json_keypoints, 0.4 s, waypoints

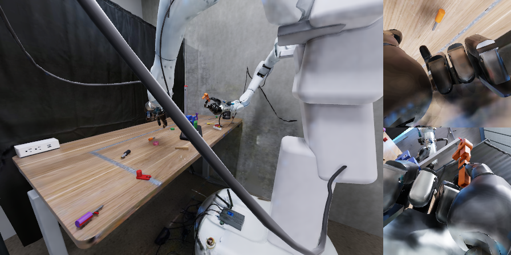R 456 -130 231, 11 78 62, -48 -51 72, 11, tips -18 -151 240, -19 -172 241, -5 -143 145, 21 -138 143, 37 -147 131. L 566 233 105, 9 -25 -96, 97 -18 14, 33, tips -44 145 231, -43 188 229, -20 155 132, 0 156 130, 15 166 116. Camera 20 779 294, 52 -82 -26, -84 -54 0
{"right": {"points": [443.5, -222.9, 156.9, 463.9, -121.8, 220.2, 448.8, -137.6, 242.6], "thumb": [-18.2, -150.7, 240.2], "index": [-19.0, -171.9, 241.2], "middle": [-5.1, -142.5, 144.8], "ring": [20.6, -137.5, 143.3], "little": [36.6, -147.4, 131.1]}, "left": {"points": [555.3, 262.5, 220.4, 592.5, 228.0, 108.5, 540.5, 237.5, 101.0], "thumb": [-43.6, 144.9, 231.2], "index": [-43.3, 188.5, 229.1], "middle": [-19.8, 154.7, 132.4], "ring": [0.2, 155.7, 130.3], "little": [14.7, 165.9, 115.8]}}

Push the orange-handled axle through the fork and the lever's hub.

{"right": {"points": [443.4, -222.9, 156.9, 461.1, -124.6, 224.3, 451.4, -134.7, 238.6], "index": [-19.0, -171.8, 241.1], "middle": [-5.0, -142.4, 144.9], "ring": [20.5, -137.6, 143.2]}, "left": {"points": [633.1, 307.9, 172.5, 675.5, 256.9, 68.7, 621.2, 244.4, 67.6], "thumb": [-43.5, 145.1, 231.1], "index": [-43.1, 188.2, 229.1]}}
